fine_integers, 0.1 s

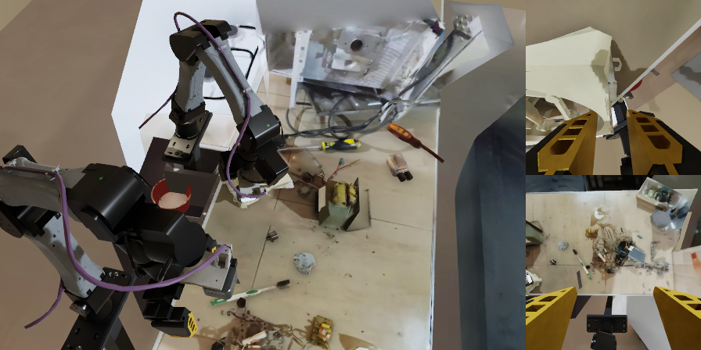R 276 -321 315, 46 1 -89, 1 -100 -1, 93. L 183 139 52, -34 15 -93, -78 -59 19, 33. Camera 452 -639 1040, -15 62 -77, 97 25 1
27605,-32104,31548,-30422,-126,-7385,9300,18263,13860,5245,27144,-14095,-5866,3326

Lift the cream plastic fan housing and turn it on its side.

27602,-32102,31550,-30421,-126,-7385,9300,18884,13248,4260,27163,-14143,-5177,3234
